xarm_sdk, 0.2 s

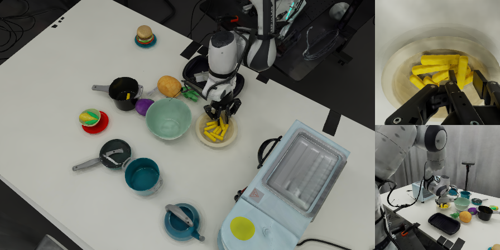R 551 225 38, 13 27 -95, -88 47 2, 29. Camera 995 513 981, -31 -34 -89, -74 67 1
arm.set_servo_cartesian([551.2, 225.1, 37.9, 179.0, 17.5, -118.3])
arm.set_gripper_position(280)

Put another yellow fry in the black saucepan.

arm.set_servo_cartesian([553.2, 226.7, 32.2, 179.9, 18.1, -119.0])
arm.set_gripper_position(279)
